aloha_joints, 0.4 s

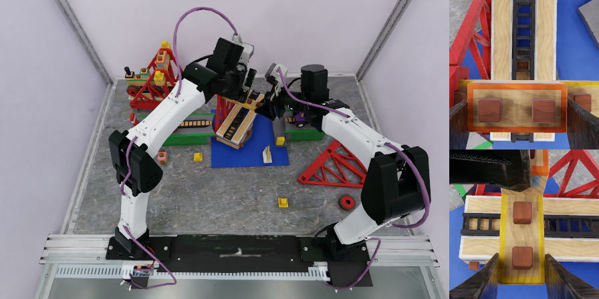R joints 15 95 70 -5 -43 -20, 410 -84 212, 44 83 -35, 88 -47 -1, 31. L joints -37 119 124 -46 -7 -6, 448 -9 240, 66 -35 -66, -47 -88 -1, 63. Camera -110 4 850, 49 3 -87, 1 -100 -3
[-0.639, 2.077, 2.162, -0.807, -0.119, -0.097, 0.73, 0.259, 1.652, 1.223, -0.079, -0.742, -0.354, 0.36]

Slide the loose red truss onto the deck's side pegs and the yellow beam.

[-0.639, 2.072, 2.151, -0.791, -0.117, -0.099, 0.58, 0.259, 1.652, 1.225, -0.080, -0.741, -0.355, 0.65]
